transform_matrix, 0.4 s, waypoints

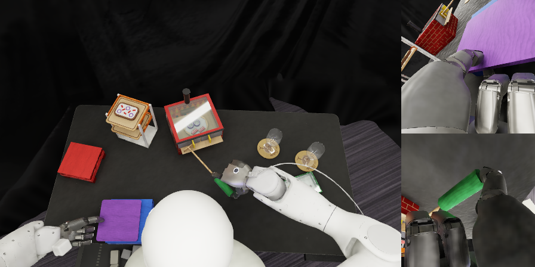R 402 -92 106, 8 9 -99, -73 -67 -12, 79, tips -59 -53 202, -60 -148 199, -28 -76 99, -8 -78 93, 10 -84 81. L 267 351 69, 29 -95 -7, -4 6 -100, 4, tips -38 93 193, -37 104 193, -19 77 101, 2 79 94, 20 86 84. Camera 63 -15 1165, 46 2 -89, 4 -100 -1
right matrix: 0.678 -0.731 0.082 0.402 -0.735 -0.671 0.093 -0.092 -0.013 -0.123 -0.992 0.106; gripper: 0.079; thumb: -0.059 -0.053 0.202; index: -0.060 -0.148 0.199; middle: -0.028 -0.076 0.099; ring: -0.008 -0.078 0.093; little: 0.010 -0.084 0.081
left matrix: -0.956 -0.040 0.290 0.267 -0.292 0.058 -0.955 0.351 0.021 -0.998 -0.067 0.069; gripper: 0.004; thumb: -0.038 0.093 0.193; index: -0.037 0.104 0.193; middle: -0.019 0.077 0.101; ring: 0.002 0.079 0.094; little: 0.020 0.086 0.084

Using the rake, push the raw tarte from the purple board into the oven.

right matrix: 0.677 -0.731 0.083 0.374 -0.736 -0.670 0.094 -0.098 -0.013 -0.125 -0.992 0.109; gripper: 0.036; thumb: -0.060 -0.052 0.202; index: -0.059 -0.148 0.199; ring: -0.008 -0.078 0.092
left matrix: -0.955 -0.043 0.292 0.268 -0.295 0.057 -0.954 0.350 0.024 -0.997 -0.067 0.070; gripper: 0.000; thumb: -0.038 0.092 0.193; index: -0.037 0.105 0.193
